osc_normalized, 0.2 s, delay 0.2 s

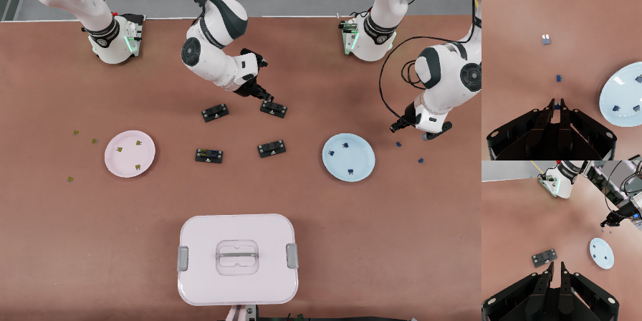R 315 95 148, -12 60 -79, 68 63 37, 19. L 383 558 49, -8 -7 -99, 50 -87 2, 16. Camera 869 28 1034, -35 -3 -94, -1 100 -2

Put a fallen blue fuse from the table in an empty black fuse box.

[0.000, 0.000, 0.000, 0.000, 0.000, 0.000, 0.59, -0.007, -0.120, 0.040, -0.036, 0.048, 0.019, 1.00]
